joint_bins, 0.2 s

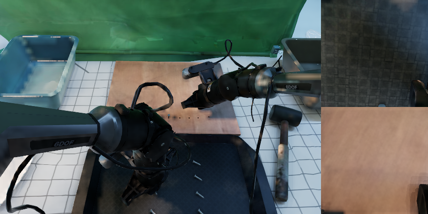R joints 25 123 -80 0 14 0, 482 -80 29, 53 23 -81, 41 -91 1, 0. L joints -50 105 -60 1 47 -99, 215 52 30, 3 -1 -100, 75 -66 3, 6. Camera 0 47 531, 67 -3 -74, -1 -100 3

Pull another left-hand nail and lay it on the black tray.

128 128 128 128 128 128 0 128 128 128 128 128 128 10
